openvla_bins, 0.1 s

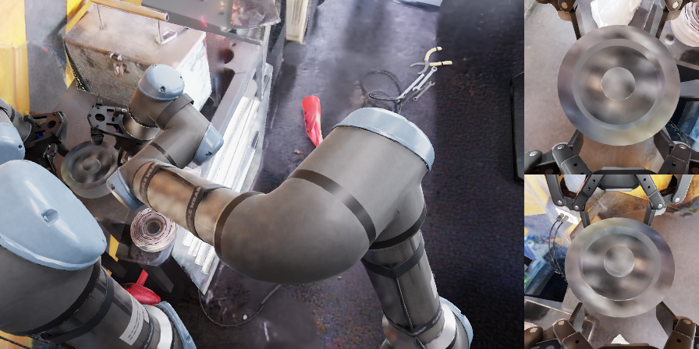R -344 -22 940, -53 48 70, -16 -87 47, 88. L -458 -7 928, 18 44 88, 16 87 -47, 88. Camera 1805, 2 -48 -88

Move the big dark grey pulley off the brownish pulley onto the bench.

124 125 130 128 128 128 255 124 125 130 128 128 128 255
